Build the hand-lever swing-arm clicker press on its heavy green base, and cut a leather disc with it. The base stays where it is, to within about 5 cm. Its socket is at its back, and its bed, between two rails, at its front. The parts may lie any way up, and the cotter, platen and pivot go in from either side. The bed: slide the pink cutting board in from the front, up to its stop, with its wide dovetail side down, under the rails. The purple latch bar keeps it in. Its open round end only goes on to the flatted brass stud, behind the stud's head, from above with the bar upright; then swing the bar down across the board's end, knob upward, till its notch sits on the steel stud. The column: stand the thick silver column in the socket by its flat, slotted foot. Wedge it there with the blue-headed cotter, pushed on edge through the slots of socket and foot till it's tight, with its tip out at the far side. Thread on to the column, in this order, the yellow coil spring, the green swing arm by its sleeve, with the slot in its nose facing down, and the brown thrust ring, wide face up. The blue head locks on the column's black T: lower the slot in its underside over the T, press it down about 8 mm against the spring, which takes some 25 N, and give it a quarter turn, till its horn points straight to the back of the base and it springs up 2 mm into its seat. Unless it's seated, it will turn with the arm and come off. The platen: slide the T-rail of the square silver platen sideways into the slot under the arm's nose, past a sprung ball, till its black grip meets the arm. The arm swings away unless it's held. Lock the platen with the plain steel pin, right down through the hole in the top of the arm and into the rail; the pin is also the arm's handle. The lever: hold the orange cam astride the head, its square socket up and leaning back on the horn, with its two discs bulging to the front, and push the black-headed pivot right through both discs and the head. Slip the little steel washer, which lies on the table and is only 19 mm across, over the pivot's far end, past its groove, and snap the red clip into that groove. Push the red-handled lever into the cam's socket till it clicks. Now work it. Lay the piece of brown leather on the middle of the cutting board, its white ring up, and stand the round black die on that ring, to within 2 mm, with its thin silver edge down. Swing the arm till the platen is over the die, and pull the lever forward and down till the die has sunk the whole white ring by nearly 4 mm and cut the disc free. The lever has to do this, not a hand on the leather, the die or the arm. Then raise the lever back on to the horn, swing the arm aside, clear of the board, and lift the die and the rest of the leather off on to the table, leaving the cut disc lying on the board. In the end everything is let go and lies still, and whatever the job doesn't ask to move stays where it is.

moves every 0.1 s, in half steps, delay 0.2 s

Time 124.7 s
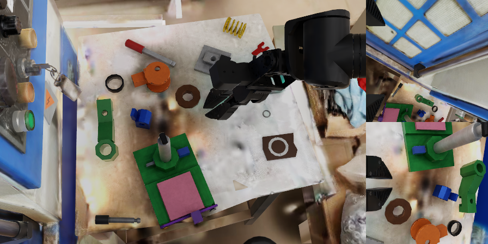C568 R518742356448586497483493598017e623647329 L448629233468584544581500559108e483596131

R543520563499518513510
R543520563498520515509
R546524562497520512507
R544522561500518512510
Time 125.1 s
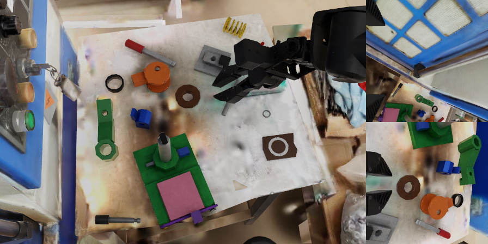C568 R524743370438578505497492600029e626646327 L448629233468584544581500559108e483596131

R543520563499518513509
R544522561499518513506
R543524560499518513510
R543524560497518512509
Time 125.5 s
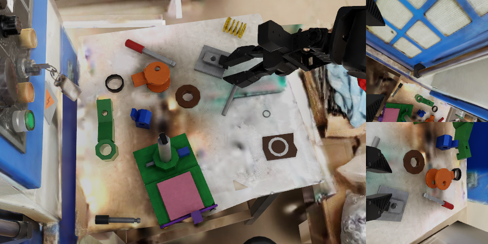C568 R530744384430570513511492599038e627647326 L448629233468584544581500559108e483596131

R542524557497518512506
R541522559499518513510
R542524557499518513509
R538522552498516511507
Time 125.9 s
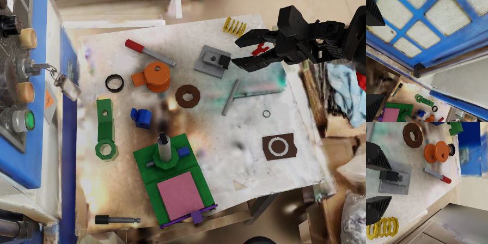C568 R536746397424561523525495597048e624651328 L448629233468584544581500559108e483596131

R530522528500508504500
R523518524500506504509
R522516525499508506508
R523516524498508503506
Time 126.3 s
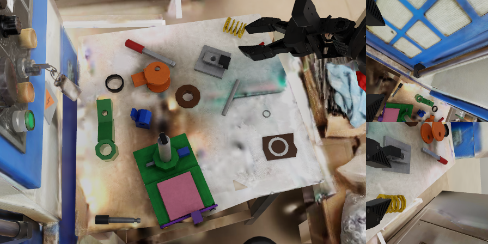C568 R541747407422555529533497594056e621655329 L448629233468584544581500559108e483596131

R521516516498506503500
R518512513499506502500
R516516508499504502500
R514512508e500518496
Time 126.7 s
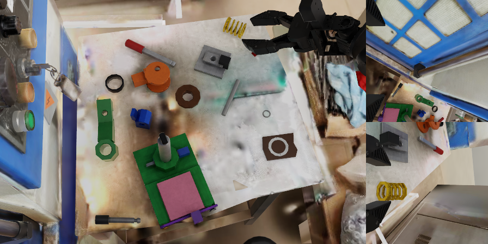C568 R543748411421551533538499592062e619659330 L448629233468584544581500559108e483596131

R513516506498502499500e501516494
R511506512499504502500
R510506511499504502500
R507504507
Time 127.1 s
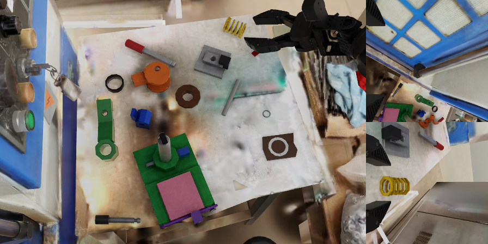C568 R545749414421550535540500592062e619661330 L448629233468584544581500559108e483596131

hold
hold
hold
hold
